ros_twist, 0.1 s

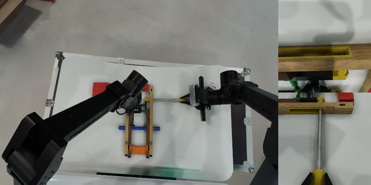R 375 -167 15, -3 83 -56, 100 5 1, 14. L 342 14 16, 2 -25 -97, 100 4 1, 7. Camera 226 3 759, 22 1 -98, 7 -100 0

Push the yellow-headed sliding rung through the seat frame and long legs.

right_twist: {linear: {x: -0.004, y: 0.025, z: 0.001}, angular: {x: 0.00, y: 0.00, z: 0.00}}
right_gripper: {position: 0.000}
left_twist: {linear: {x: 0.000, y: 0.000, z: 0.000}, angular: {x: 0.00, y: 0.00, z: 0.00}}
left_gripper: {position: 0.000}
